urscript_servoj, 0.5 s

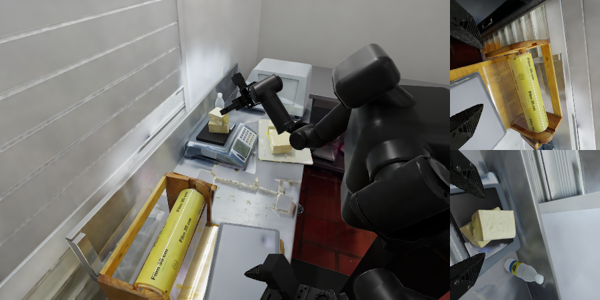R joints -32 -4 -26 -102 34 77 30, 581 -510 249, 71 -29 -64, -38 -92 0, 95. L joints 57 8 49 -160 26 47 -33, 269 343 259, 79 -19 -59, -25 -97 -2, 95. Camera 199 601 888, 26 -75 -61, -94 -33 1
servoj([-0.5672, -0.0676, -0.4477, -1.7815, 0.5880, 1.3505, 0.5160]) # right
rq_move(0) # right
servoj([0.9881, 0.1362, 0.8588, -2.7901, 0.4592, 0.8201, -0.5735]) # left
rq_move(0) # left

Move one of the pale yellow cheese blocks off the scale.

servoj([-0.5944, -0.0733, -0.4787, -1.6624, 0.5513, 1.2477, 0.4871]) # right
